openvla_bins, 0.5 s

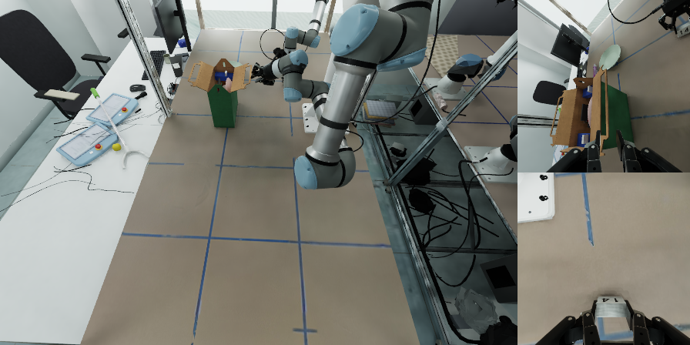R 196 -651 1606, -4 72 69, -98 -15 10, 46. L -19 -481 1150, -59 -9 80, 70 44 57, 29. Camera 996, 1 -56 -83

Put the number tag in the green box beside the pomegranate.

128 111 104 128 128 128 17 128 128 128 128 128 128 84
